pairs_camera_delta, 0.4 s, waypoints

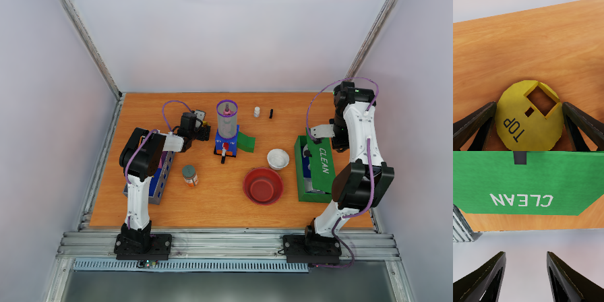R 397 -24 868, 28 49 83, 5 -87 49, 45. L -119 -114 1158, 26 -35 90, 95 27 -17, 75. Camera 966, -1 -51 -86

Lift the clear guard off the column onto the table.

R: position x=+0 y=+0 z=+0 rotation rx=+0.0 ry=-0.1 rz=+0.0 grip=+1 | L: position x=-2 y=+5 z=+1 rotation rx=-0.7 ry=-0.2 rz=+0.1 grip=+17
